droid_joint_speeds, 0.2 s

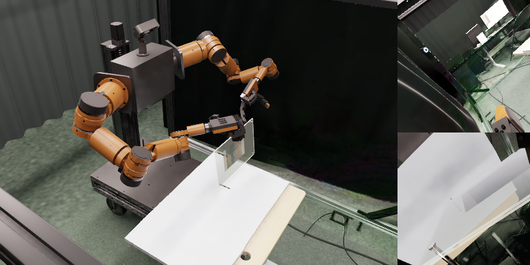R joints 161 -70 -2 78 -45 -50 -73, 540 -23 295, 24 16 -96, -96 -10 -26, 0, tips -101 -88 133, -88 -99 135, -56 -95 107, -37 -90 43, -19 -110 35. L joints -71 -54 -152 94 -108 -125 -16, 433 510 181, 93 1 -37, 1 -100 0, 151, tips -94 46 167, -183 208 115, -159 232 111, -37 91 43, -19 109 35. Camera 1210 -1358 1351, -46 68 -56, 83 56 0

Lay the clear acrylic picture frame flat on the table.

[-0.15, -0.16, 0.25, -0.16, -0.17, 0.32, -0.32, 1.00, 0.000, 0.000, 0.000, 0.000, 0.000, 0.000, 0.000, 0.000, 0.000, 0.000, 0.000, 0.000, 0.000, 0.000, 0.000, 0.00, 0.00, 0.00, 0.00, 0.00, 0.00, 0.00, 0.00, 0.000, 0.000, 0.000, 0.000, 0.000, 0.000, 0.000, 0.000, 0.000, 0.000, 0.000, 0.000, 0.000, 0.000, 0.000]
